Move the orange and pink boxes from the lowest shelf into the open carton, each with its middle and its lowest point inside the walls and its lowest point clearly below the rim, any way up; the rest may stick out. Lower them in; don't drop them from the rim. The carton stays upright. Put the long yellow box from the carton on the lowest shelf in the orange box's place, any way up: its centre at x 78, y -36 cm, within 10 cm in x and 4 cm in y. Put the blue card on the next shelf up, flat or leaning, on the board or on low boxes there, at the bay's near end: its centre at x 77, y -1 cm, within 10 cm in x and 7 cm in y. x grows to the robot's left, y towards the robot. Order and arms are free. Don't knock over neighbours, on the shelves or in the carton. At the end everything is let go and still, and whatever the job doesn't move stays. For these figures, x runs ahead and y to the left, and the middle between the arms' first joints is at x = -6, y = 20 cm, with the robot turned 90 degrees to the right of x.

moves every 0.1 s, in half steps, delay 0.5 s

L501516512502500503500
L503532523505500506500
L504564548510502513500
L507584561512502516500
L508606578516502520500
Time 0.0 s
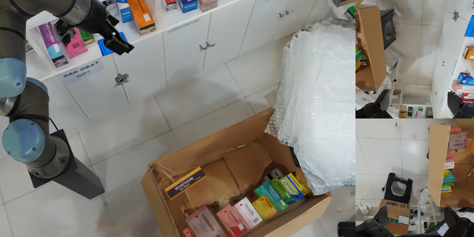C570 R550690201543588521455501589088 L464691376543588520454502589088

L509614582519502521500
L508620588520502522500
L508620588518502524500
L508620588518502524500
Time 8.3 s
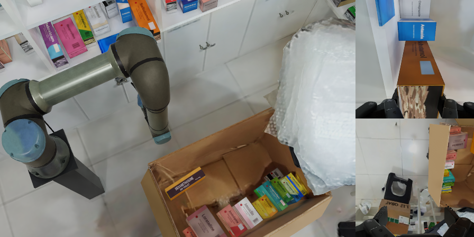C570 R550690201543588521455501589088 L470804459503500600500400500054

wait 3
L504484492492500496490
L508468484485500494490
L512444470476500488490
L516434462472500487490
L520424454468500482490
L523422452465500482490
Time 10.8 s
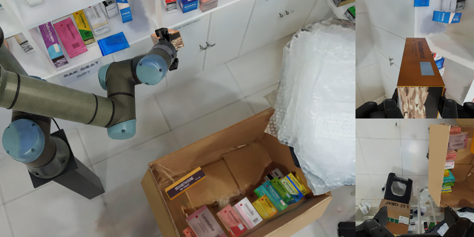C570 R550690201543588521455501589088 L494749410517568571466436569054

L569456377477498490490
L569460375477500490490
L571464376478500492490
L571462376478500492490
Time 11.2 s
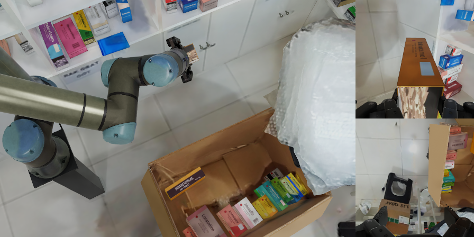C570 R550690201543588521455501589088 L506738389522578559461452579054

L571464376479500493490
L571464376478500492490
L572468375477500493490
L571470376477498493490
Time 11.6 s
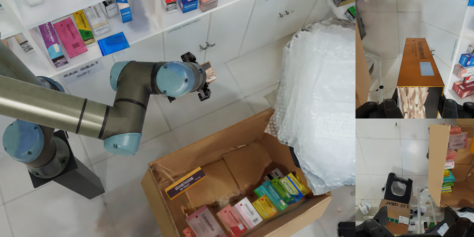C570 R550690201543588521455501589088 L518730367527584547458466584054

L572490375475498491490
L573510376473498491490
L568560399479500493490
L561590419488500497490
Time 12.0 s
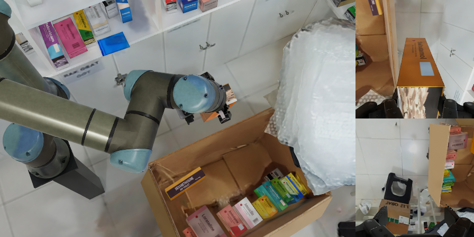C570 R550690201543588521455501589088 L531723344531588535457480588054

L541628455
L529640475
L516650498
L515650503
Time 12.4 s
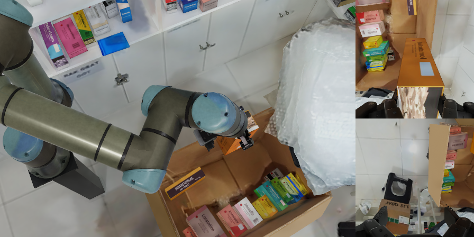C570 R550690201543588521455501589088 L544722322536591521455497589054

L517648509
L521648511
L532644518
L541642524
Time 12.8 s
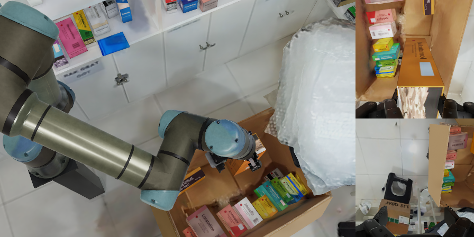C570 R550690201543588521455501589088 L551743314537591518455500589054

L553630529
L562622530
L554600526
L543584522
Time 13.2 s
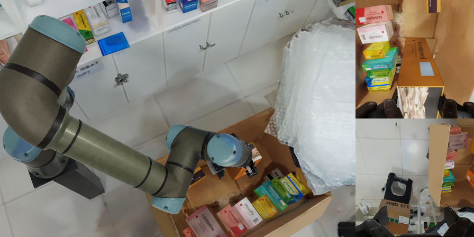C570 R550690201543588521455501589088 L555769315537591518455500589054

L528558513
L523546513
L516536508
L515538509
